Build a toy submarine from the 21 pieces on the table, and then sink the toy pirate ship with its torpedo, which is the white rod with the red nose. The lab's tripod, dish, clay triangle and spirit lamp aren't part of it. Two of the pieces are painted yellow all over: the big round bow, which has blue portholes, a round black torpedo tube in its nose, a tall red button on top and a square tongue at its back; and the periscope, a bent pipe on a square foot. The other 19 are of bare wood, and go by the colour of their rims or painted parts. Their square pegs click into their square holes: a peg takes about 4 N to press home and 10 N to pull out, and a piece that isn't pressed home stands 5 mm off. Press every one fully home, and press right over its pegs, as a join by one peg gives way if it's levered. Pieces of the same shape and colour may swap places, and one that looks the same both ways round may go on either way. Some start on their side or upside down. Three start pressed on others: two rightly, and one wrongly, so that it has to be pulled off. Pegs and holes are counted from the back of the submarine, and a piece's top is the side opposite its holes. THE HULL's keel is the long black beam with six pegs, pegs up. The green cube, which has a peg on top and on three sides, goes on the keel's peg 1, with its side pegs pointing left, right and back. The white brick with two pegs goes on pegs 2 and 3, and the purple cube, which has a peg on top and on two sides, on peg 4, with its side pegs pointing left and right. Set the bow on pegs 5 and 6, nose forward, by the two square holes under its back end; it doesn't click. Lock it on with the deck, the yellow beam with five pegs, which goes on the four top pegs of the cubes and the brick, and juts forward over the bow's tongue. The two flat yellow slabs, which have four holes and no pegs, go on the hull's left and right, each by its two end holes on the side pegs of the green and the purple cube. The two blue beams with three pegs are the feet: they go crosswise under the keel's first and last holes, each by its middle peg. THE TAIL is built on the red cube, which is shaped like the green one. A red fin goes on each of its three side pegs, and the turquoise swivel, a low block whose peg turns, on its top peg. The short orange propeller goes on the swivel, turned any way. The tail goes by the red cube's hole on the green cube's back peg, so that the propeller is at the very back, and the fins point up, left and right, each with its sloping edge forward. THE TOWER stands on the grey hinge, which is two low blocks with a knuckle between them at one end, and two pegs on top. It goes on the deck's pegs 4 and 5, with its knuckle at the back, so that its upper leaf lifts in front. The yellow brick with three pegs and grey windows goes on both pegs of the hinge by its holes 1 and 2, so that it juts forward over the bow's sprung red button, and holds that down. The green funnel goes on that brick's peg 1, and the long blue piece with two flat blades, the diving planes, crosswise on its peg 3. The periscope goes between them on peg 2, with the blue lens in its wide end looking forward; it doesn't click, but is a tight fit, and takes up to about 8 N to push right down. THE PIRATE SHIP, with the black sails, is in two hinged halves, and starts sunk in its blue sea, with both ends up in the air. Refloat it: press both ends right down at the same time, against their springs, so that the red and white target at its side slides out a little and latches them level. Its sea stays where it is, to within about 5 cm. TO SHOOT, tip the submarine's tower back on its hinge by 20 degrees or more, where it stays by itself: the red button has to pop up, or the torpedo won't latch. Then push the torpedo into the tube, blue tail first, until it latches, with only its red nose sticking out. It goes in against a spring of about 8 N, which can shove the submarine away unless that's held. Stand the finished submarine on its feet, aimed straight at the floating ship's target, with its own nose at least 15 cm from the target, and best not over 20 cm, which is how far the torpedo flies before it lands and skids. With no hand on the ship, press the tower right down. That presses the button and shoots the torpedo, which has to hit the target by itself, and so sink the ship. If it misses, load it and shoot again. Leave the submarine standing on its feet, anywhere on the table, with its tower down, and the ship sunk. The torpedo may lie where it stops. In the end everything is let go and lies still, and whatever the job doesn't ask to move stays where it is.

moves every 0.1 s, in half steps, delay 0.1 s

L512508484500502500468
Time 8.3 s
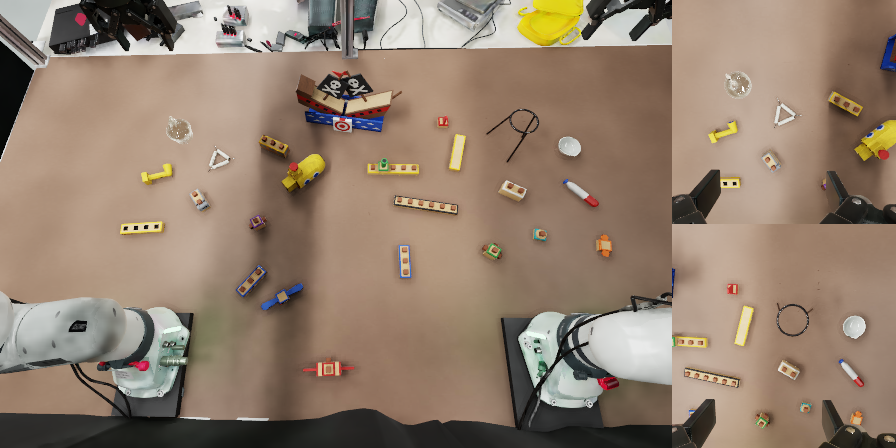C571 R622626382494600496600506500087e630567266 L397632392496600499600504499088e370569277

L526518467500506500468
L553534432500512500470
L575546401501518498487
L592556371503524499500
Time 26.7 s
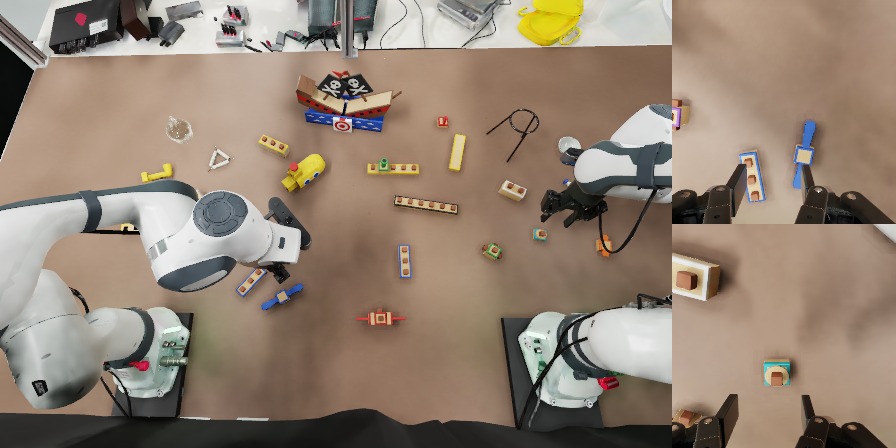C571 R637717321492596475597501474055e632565257 L454693291500600501563501422049e363564244

R511500502 L417478507498484499500
R509500501 L442486498498490499500
R506500499 L458494495497494501500
L469496490
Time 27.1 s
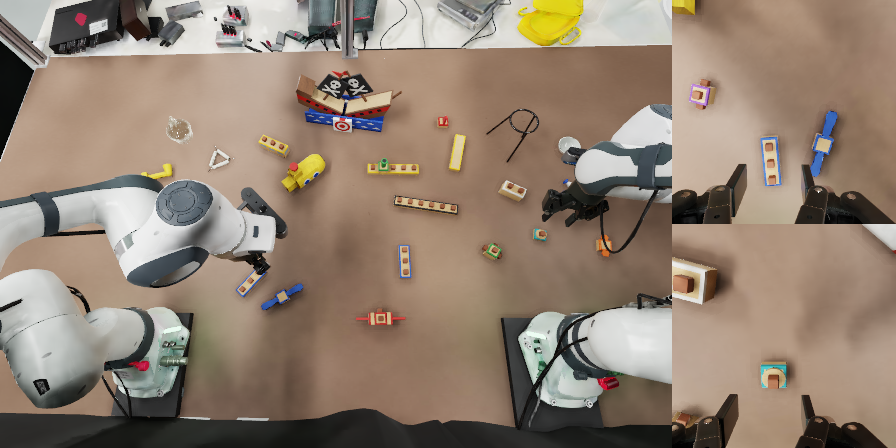C571 R638717321493597475597500475055e632565257 L443689294500600502569501428049e353566238

L473498490
L475498491
L477498492
L479498492
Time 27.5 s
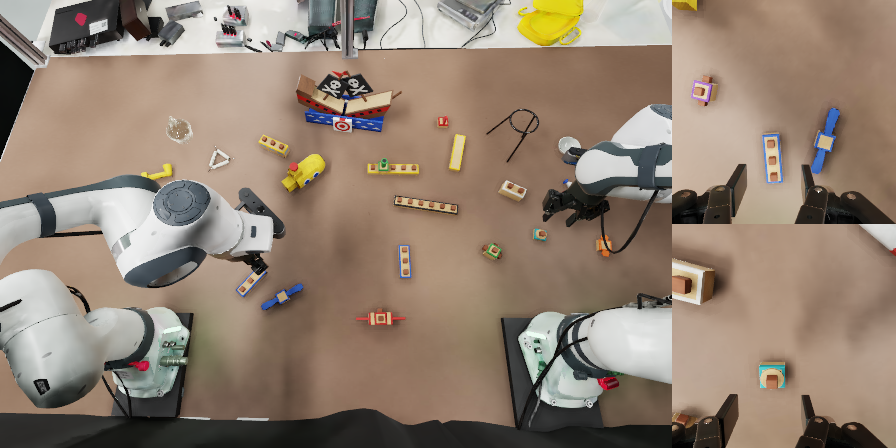C571 R639717321494597475597500474055e632565257 L442689294499600501569501428049e353566237

L484496495
L490496496
L497498498
hold
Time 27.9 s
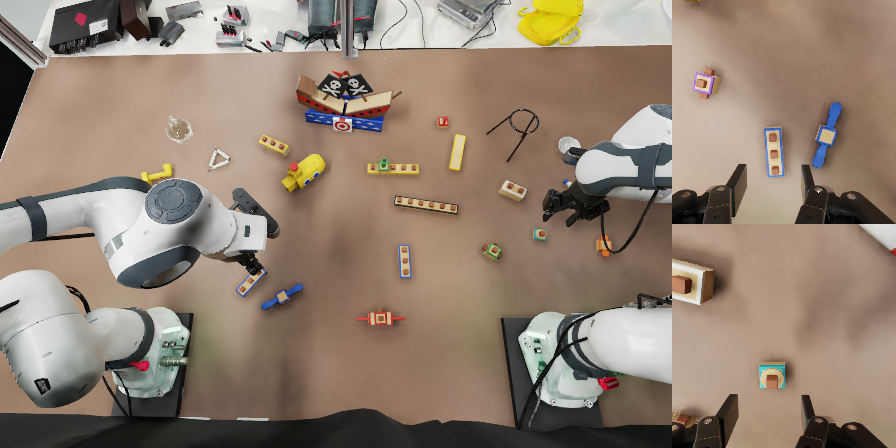C571 R639717321494597475597500474055e632565257 L439689293500600500570500429049e350567235

L503502499
L506502499
L504502500
L504502500
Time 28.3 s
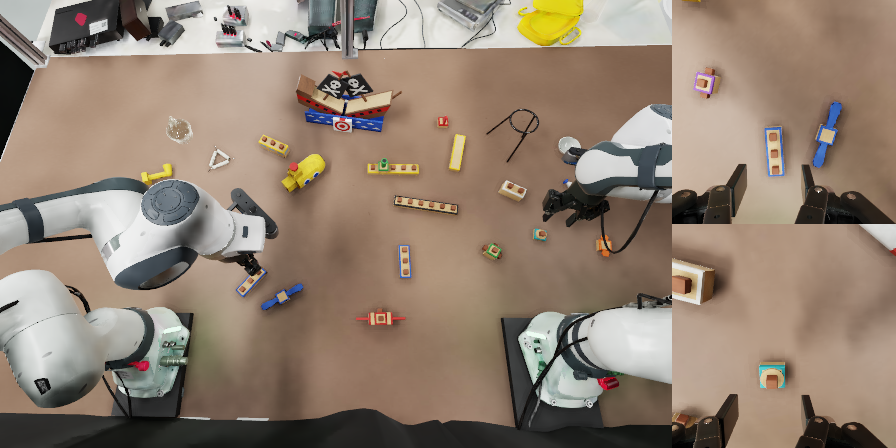C571 R639717321494597475597500474055e632565257 L438689293500600500570500429049e350568234

L504502500
L503502502
L503502502
L503502502
L504502500
L504502500
L504502500
L504502500
L504500500
L506500502
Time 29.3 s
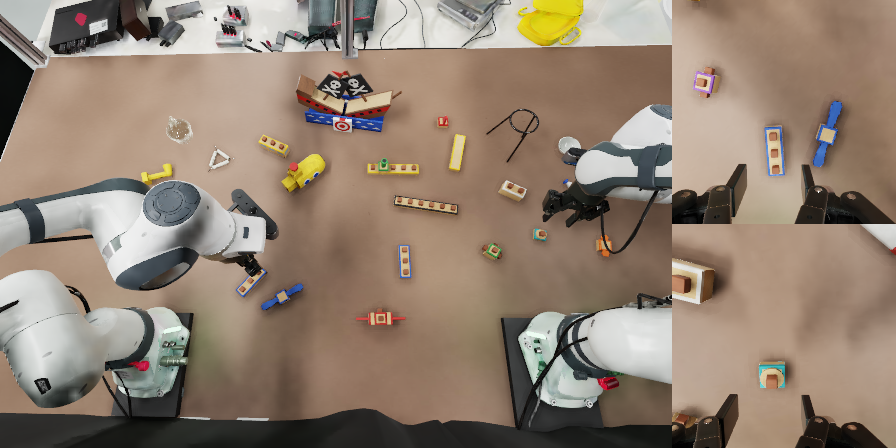C571 R639717321494597475597500474055e632565257 L438689293499600500570500429049e350567234

L506498502
L503498502
hold
hold
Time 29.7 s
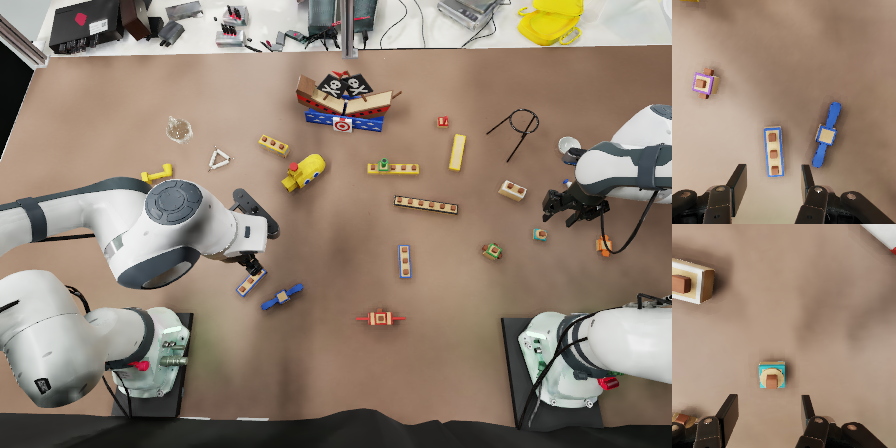C571 R639717321494597475597500474055e632565257 L439689293499600500570500429049e350567235

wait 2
R499512497
R497524493
R496534491
R495542490
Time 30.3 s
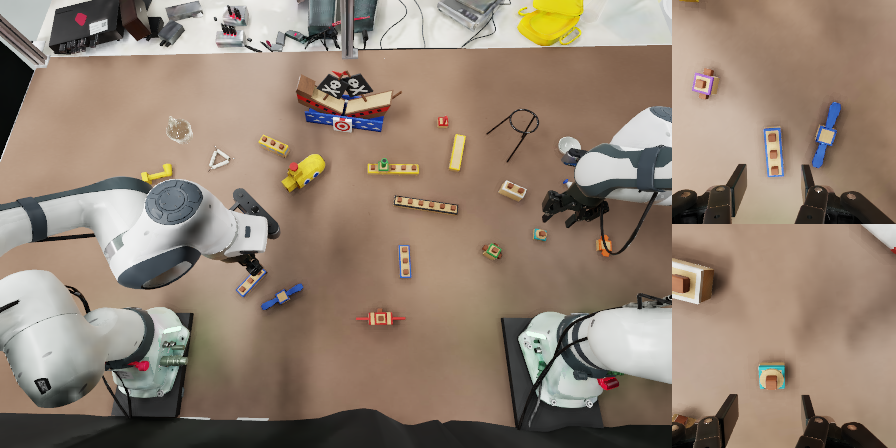C571 R639718320494597476597500474055e632565257 L439689293499600500570500429049e351567235

R494546491
R493548493496498502500
R492548495
R492546495
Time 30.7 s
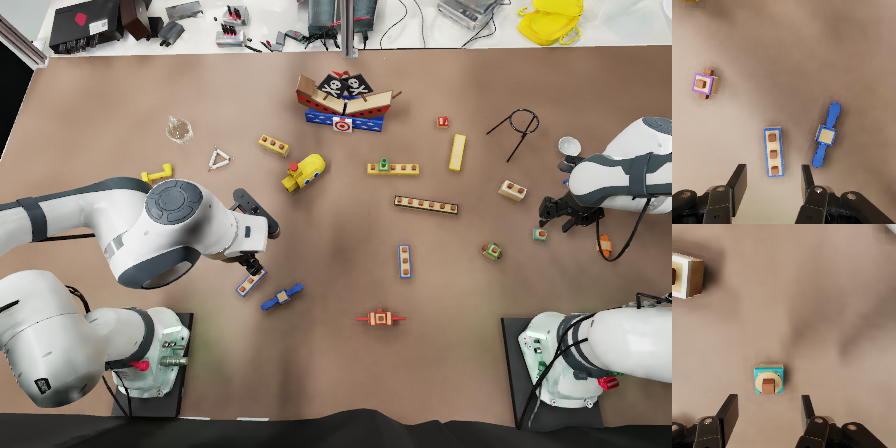C571 R639723319494597476597499474055e633566261 L439689293499600500570500429049e351567235

R490544496
R490542496
R490538496
R490534496
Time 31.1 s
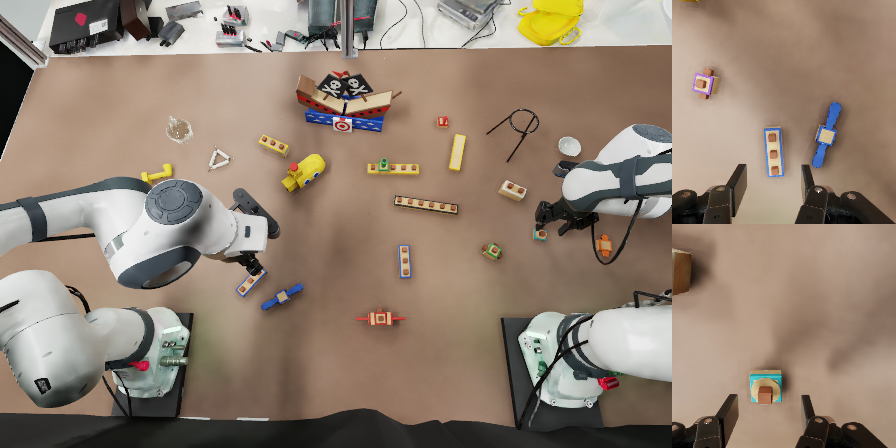C571 R639727317495597476597499475055e633567266 L439689293499600500570500429049e351567235

R489528498
R488526500500498504500
R487526499
R488526497
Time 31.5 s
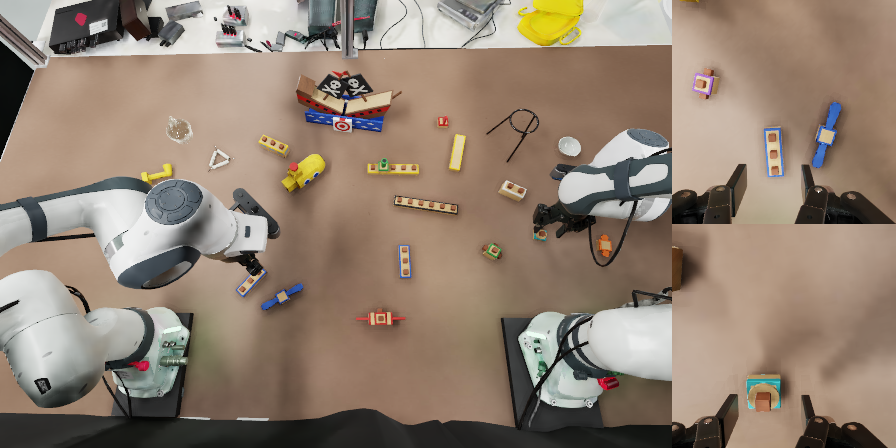C571 R639730317496597476597498475055e633568269 L439689293499600500570500429049e351567235

R488526497
R489524498
R488522500
R488518500
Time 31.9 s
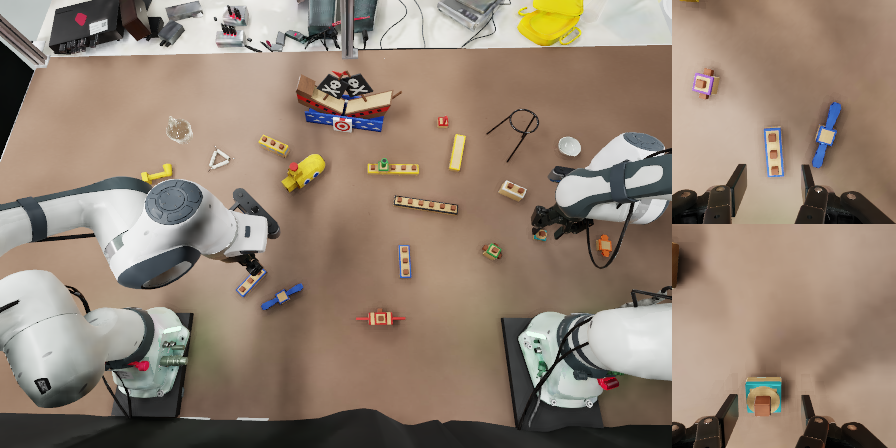C571 R638732316496597476597498476055e633569270 L439689293499600500570500429049e351567235

R488516500
R490514501
R489512502
R489512502497500505460
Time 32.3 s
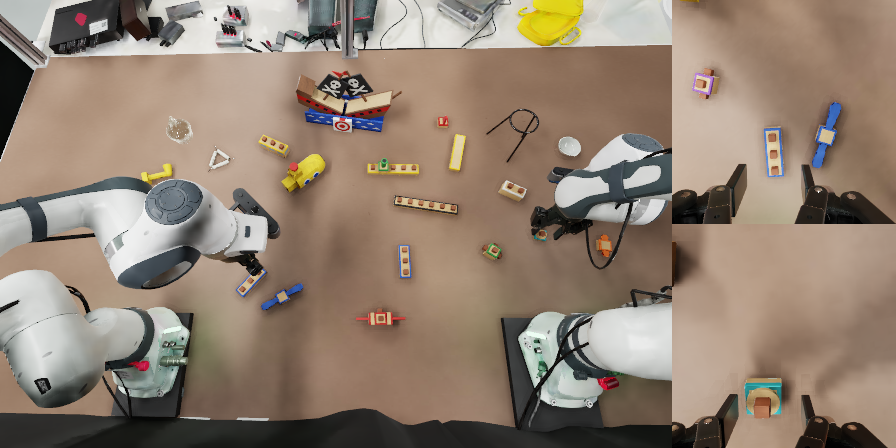C571 R638733316496597476597498476055e633569271 L439689293499600500570500429049e351567235

R492510502498500503460
R495508504498500503460
R498506506499500502461
R500504507499500502469
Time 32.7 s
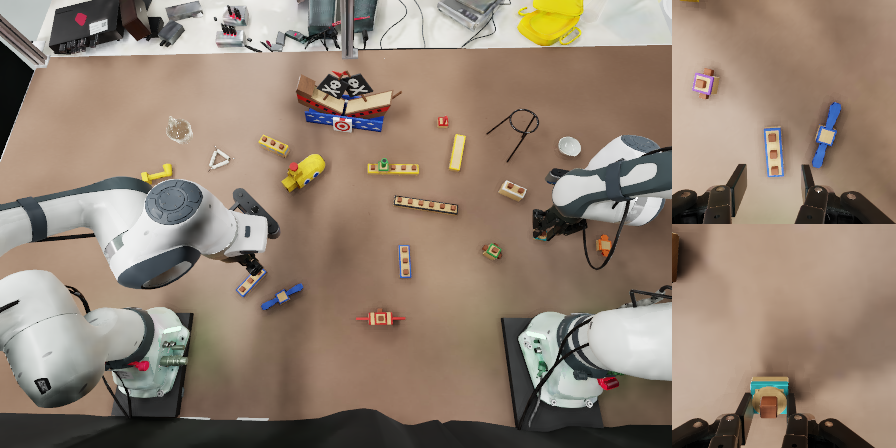C571 R637734316494597475597500476030e633569272 L439689293499600500570500429049e351567235

R501504506500500500469
R501504506500500500469
R501504506
R501504506
R501504506
R501504506
R501504506
R501504506
R501504506
R501504506
R501504506
R501504506
R501504506
R501504506
R501480506
R501458506
R472424503
R442392498498498499490
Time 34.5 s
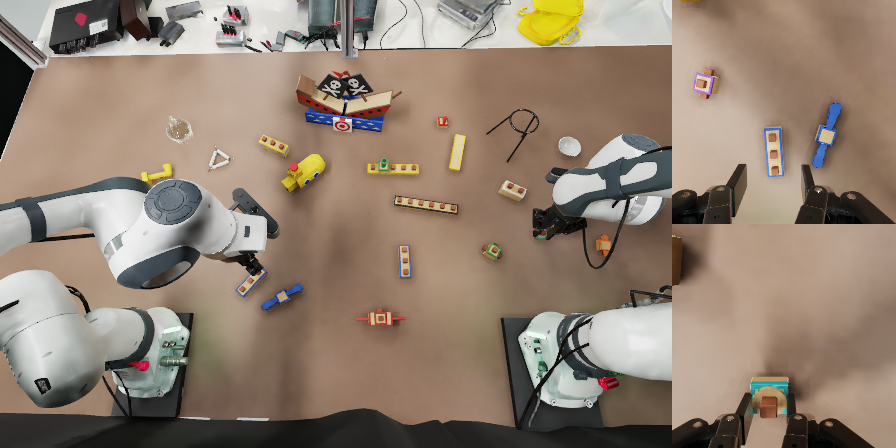C571 R637733316493597475597500476030e632569271 L439689293500600500570500429049e350567234

R389386491500496500490
R347392483
R323414465504496498490
R321434445502494497490
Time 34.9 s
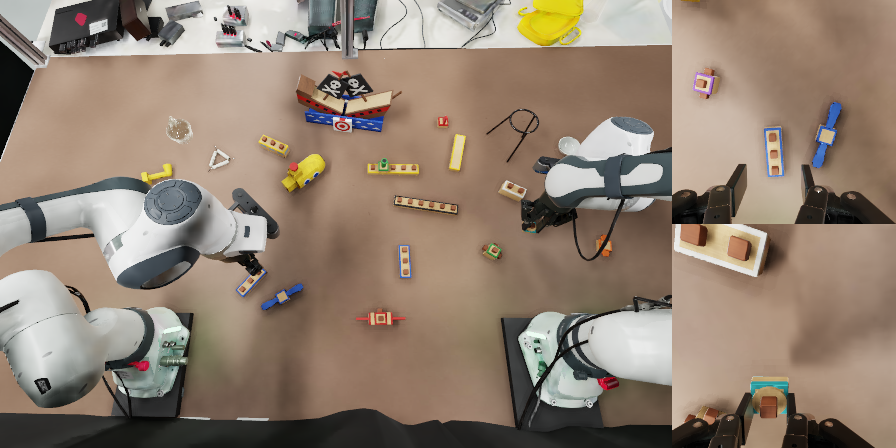C571 R620721318493596475598502479030e629566260 L439689293500600500570500429049e350567234

R332452421500494496490
R344460410500494496490
R356466399500494496490
R364466389500494496490
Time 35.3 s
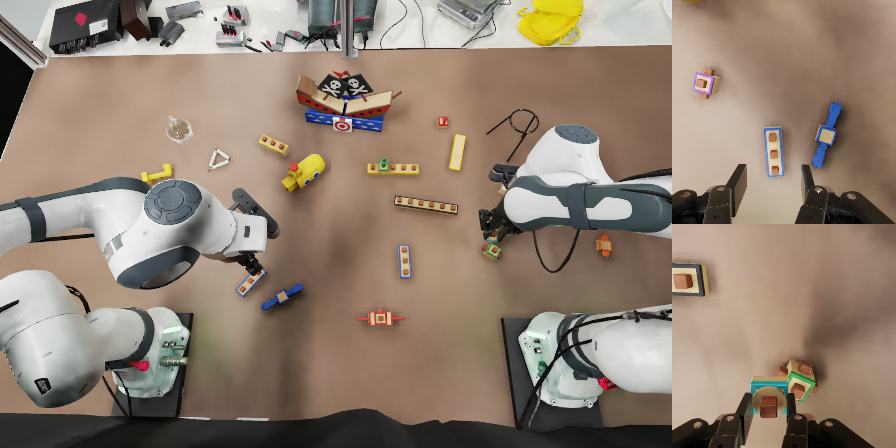C571 R594716311494597475599502484030e625565251 L439689293500600500570500429049e350567234

R367468384500494496490
R370468384502494497490
R372468385502494497490
R368466392504494498490
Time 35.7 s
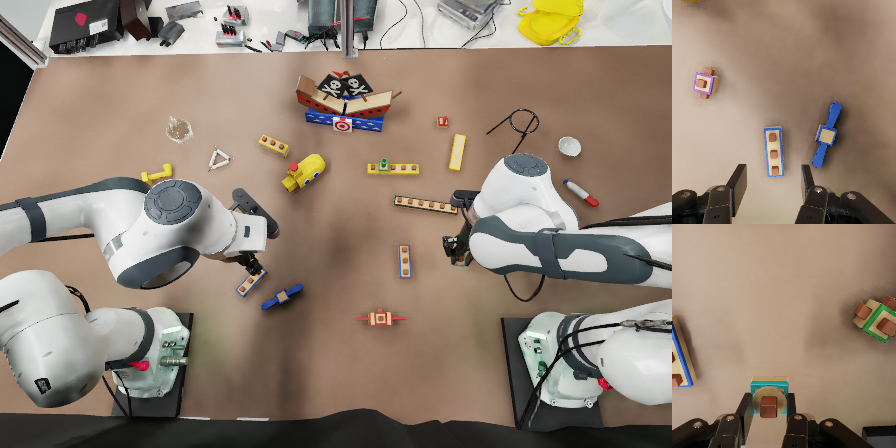C571 R570714294496596473599502490030e622565245 L439689293500600500570500429049e350567234

R363466396504496498490
R358470400504496498490
R357476401501496498490
R354484402
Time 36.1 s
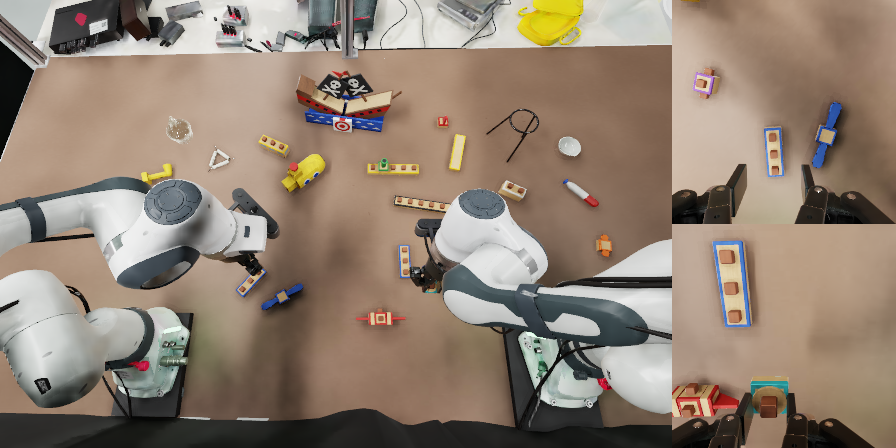C571 R546710274498597475600501496030e620565241 L439689293500600500570500429049e350567234

R362496412497498498490
R371504423
R399524447
R418538464
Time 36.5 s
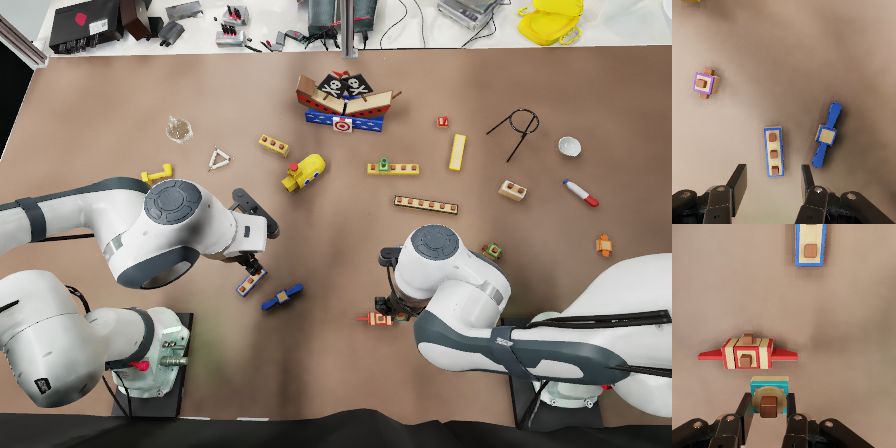C571 R526708258497597474600503499030e613566246 L439689293500600500570500429049e350567234

R451548488
R476552501
R491536511
R499518516505500496490
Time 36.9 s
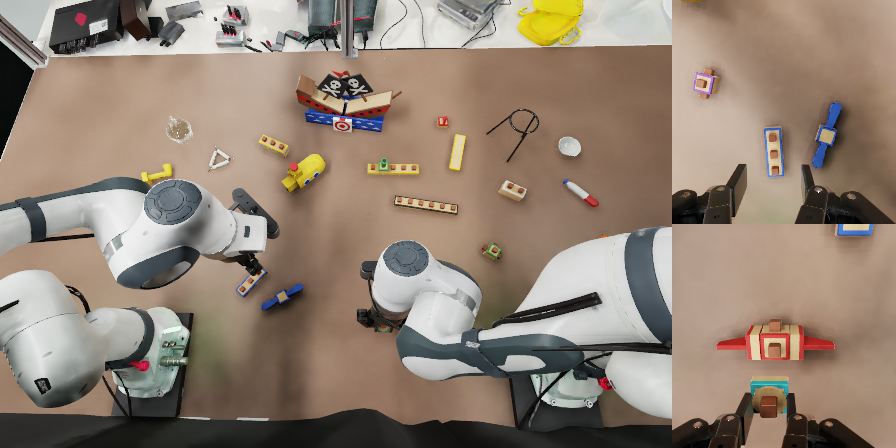C571 R518714253498596472600502499030e604569255 L439689293500600500570500429049e350567234

R500502519507500497490
R500492522508500498490
R500490522509500496490
R503492521509500496490
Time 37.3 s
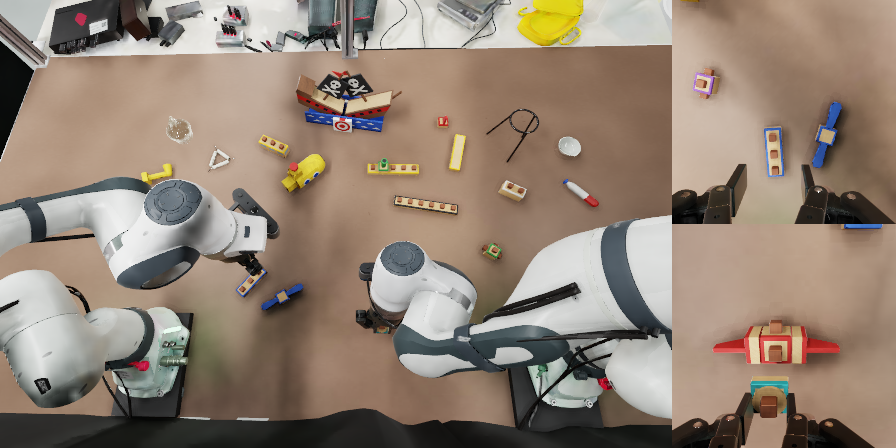C571 R517717252498596471600502499030e602571259 L439689293500600500570500429049e350567234

R503492518507500497490
R506494513
R506494509
R507494504
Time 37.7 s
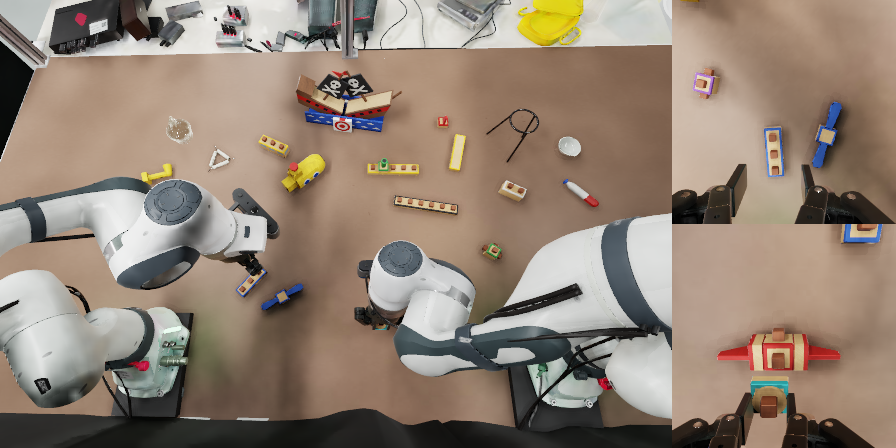C571 R517717254498596473600501499030e602571259 L439689293500600500570500429049e350567234

R506494502
R507494500
R504496500
R503498499
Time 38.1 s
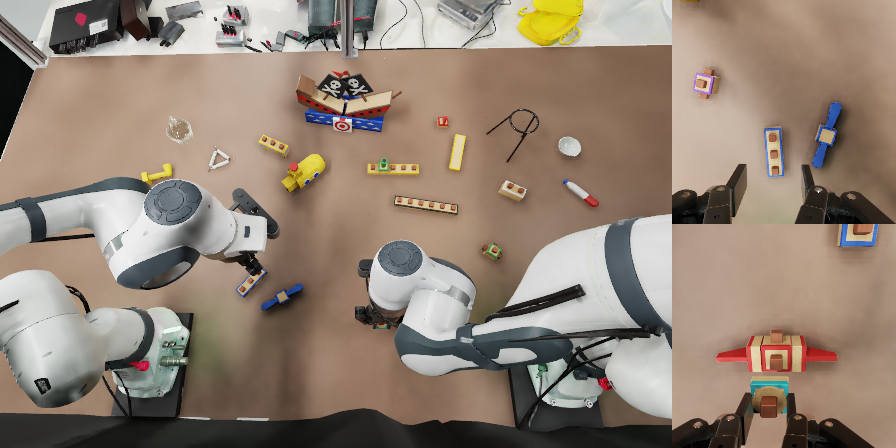C571 R517716255499597474600501499030e602571258 L439689293500600500570500429049e350567234

hold
hold
hold
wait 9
Re500500500
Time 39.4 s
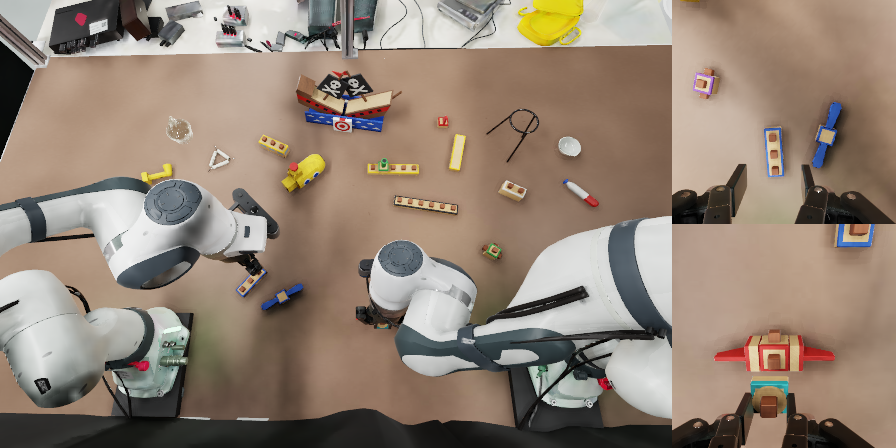C571 R518716255500597474600500499030e602570258 L439689293500600500570500429049e350567234

R497500501e500500500
R497498501e500500500
Re500500500
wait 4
R502506508
R504514517
R504518519
R506524520
R504526517
R501528510
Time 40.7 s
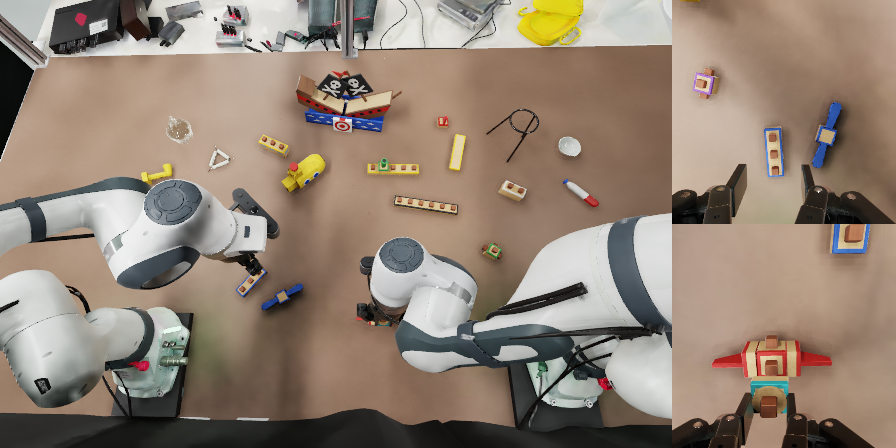C571 R519717257500597474600500498030e602570258 L439689293500600500570500429049e350567234

R498528506
R497526505
R497524505
R497522505
